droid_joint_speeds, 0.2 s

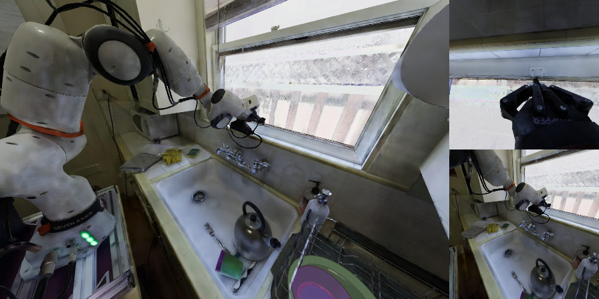R joints -25 31 24 -105 22 200 -32, 825 -114 339, 88 -9 -47, 10 100 -1, 0. Camera 176 -539 556, 57 67 -47, 76 -65 1

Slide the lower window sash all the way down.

[0.02, -0.38, -0.11, -0.29, 0.20, -0.16, 0.04, 0.83]
